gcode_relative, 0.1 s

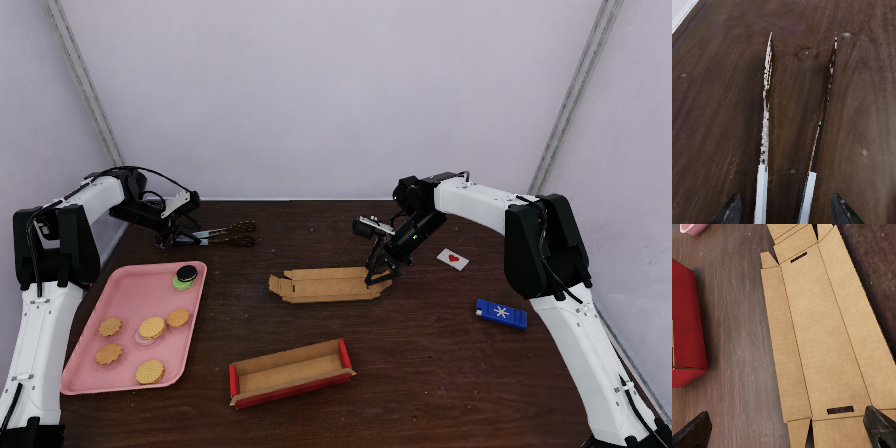R 399 -78 64, -28 70 -66, 88 -9 -47, 94. L 559 350 36, 21 -74 -64, -97 -25 -4, 55. Camera -161 -2 665, 77 0 -64, 0 -100 0

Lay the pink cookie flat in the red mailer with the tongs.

T1 G91 G1 X0.0 Y0.0 Z0.0 A0.0 B0.0 C0.0 S94.0
T2 G91 G1 X-0.1 Y0.1 Z-1.0 A0.0 B0.0 C0.0 S56.0
